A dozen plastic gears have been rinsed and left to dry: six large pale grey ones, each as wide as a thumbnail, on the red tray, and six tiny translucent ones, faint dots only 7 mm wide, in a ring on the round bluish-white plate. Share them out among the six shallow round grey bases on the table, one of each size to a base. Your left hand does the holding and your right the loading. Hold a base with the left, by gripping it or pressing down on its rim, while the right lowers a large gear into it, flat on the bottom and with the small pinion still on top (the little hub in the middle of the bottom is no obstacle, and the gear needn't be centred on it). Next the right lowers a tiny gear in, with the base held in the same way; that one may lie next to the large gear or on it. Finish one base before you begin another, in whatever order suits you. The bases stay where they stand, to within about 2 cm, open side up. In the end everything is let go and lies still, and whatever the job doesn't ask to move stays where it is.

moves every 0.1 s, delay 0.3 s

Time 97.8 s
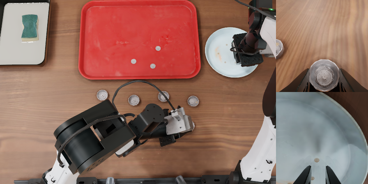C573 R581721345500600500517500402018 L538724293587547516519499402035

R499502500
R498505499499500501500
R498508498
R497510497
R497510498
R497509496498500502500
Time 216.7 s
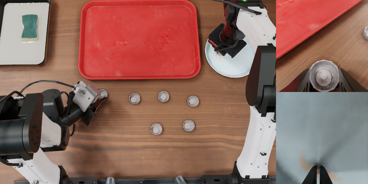C573 R568725355500600500570500429005 L469724319563546562570499429035

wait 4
R500487503503500500496
R500473506507500500496
R492460502508500501496
R484449499508500502496
R471453495506500503496
R460466491503500504496
R452477488501500506496
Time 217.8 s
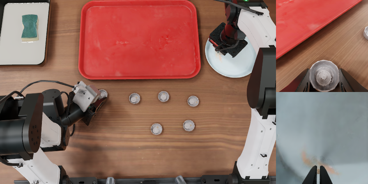C573 R568720354500600503570502429005 L469724319563546562570499429035

R450484485499501506496
R451484485498502507496
R451484486498502507496
R450484486499502508496
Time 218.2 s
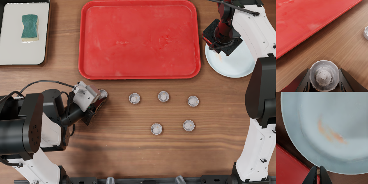C573 R558713352499600504571504430005 L469724319563546562570499429035

R449484487499502508496
R450485486498502508496
R449485486498502508496
R448485487498503508496
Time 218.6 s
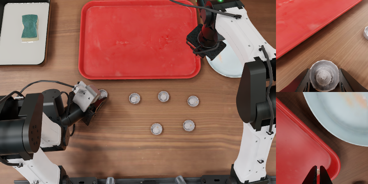C573 R545712347495600500571503430005 L469724319563546562570499429035

R448485488498503508496
R447486490498503509496
R446487490498503509496
R448490489497502508496
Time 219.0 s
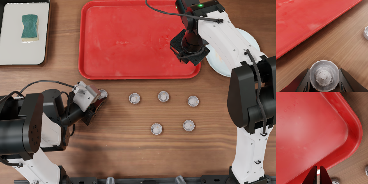C573 R532712341491599495572503430005 L469724319563546562570499429035

R447493487495502508496
R447496486494502508496
R449497486494502507496
R448497485494502507496
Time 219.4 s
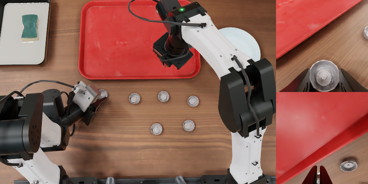C573 R518709337485599494571506430005 L469724319563546562570499429035

R447496485494502507496
R448497484494502507496
R448498483493502507496
R448500482493502507496
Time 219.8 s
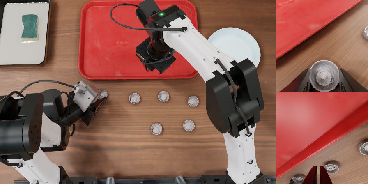C573 R505710333481597489571506430005 L469724319563546562570499429035

R449501482493502506496
R450504480493502505496
R453505480493502505496
R458506481493502504496
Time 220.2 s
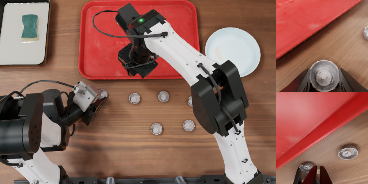C573 R491711329476596485571506430005 L469724318563546562570499429035

R467504485494502504496
R472504488495502503496
R476504489496502503496
R476505489497501502496
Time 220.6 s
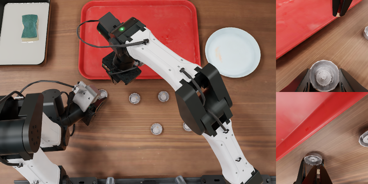C573 R480714324474594480571504429005 L469724318563546562570499429035

R478505489497501502496
R480505491497500502496
R482504492497500502496
R483504493498500503496
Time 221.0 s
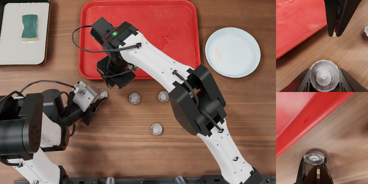C573 R477716322474594478570502428005 L469724318563546562570499429035

R483503492498500502496
R483504491498500502496
R485504491497500502496
R487502493497501502496
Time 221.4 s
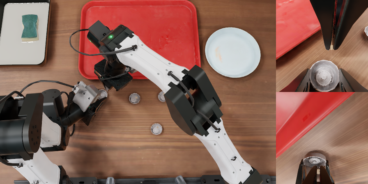C573 R474719321474594477570501428005 L469724318563546562570499429035

R487500494498501502496
R488499494
R488499495
R488499494
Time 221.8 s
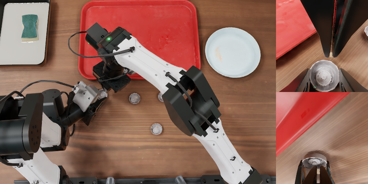C573 R473720320475594476570500428005 L469724318563546562570499429035

R488499494
R488499494
R488499494
R488499494
R489499495
R493499497
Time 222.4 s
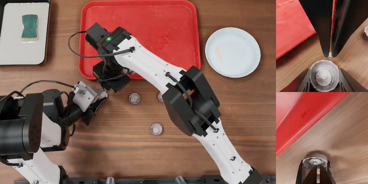C573 R473720320475594476569500428005 L469724318563546562570499429035

R497499500
R499499501
R499499501
hold
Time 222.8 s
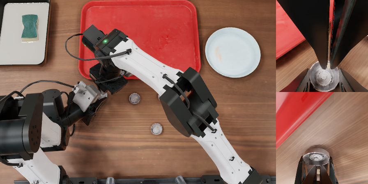C573 R471720318474593475570500428005 L469724318563546562570499429035

R499499501
R499499501
R499499501
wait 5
R501503500
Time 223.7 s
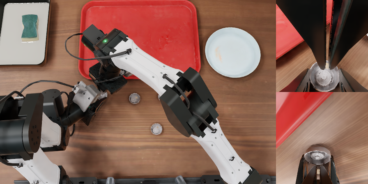C573 R470720318473593475569501428005 L469724318563546562570499429035

R501506500499500499496
R502508499
R503510498
R502509499
R502509498498500499496
R503511496497500498496
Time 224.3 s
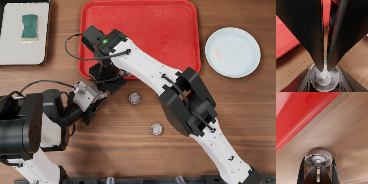C573 R470721319473593475569501428005 L469724318563546562570499429035

R503511497
R503508498
R502505499
R503507498
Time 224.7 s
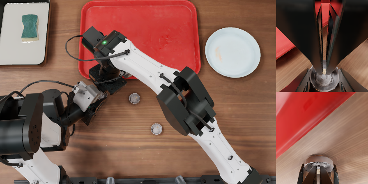C573 R470724318473593474569499428005 L469724318563546562570499429035

R504508497498500498496
R505510496498500497496
R506511496498500497496
R506512496498500496496
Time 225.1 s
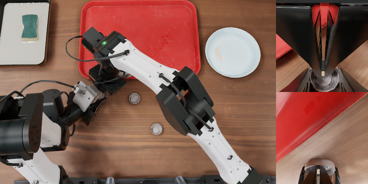C573 R469724319473593474569500428005 L469724318563546562570499429035

R507514496498500496496
R500500500500500500496
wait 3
R500501500500500500514
R500501500500500500505
hold
R502501501
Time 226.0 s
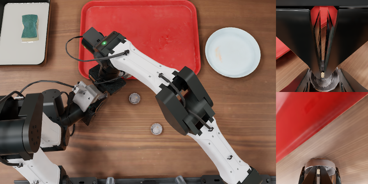C573 R469724318472592473569500428006 L469724318563546562570499429035

R502501502
R502501501
R502501501
R502501501
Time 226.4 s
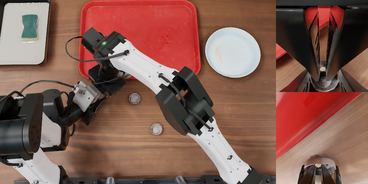C573 R469724318471592472569500428009 L469724319563546562570499429035

R502501501
R500487504503500501500
R497472506506500504500
R496471506506500504500
R498465507505500504500
R499459508505500504500
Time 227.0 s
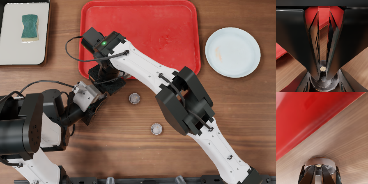C573 R469724318472592473569500428009 L469724319563546562570499429035

R508453512506500505500
R518449517507500506500
R531452520508500504521 L500500500500500500531
R542460521508500501521 L500500500500500500531
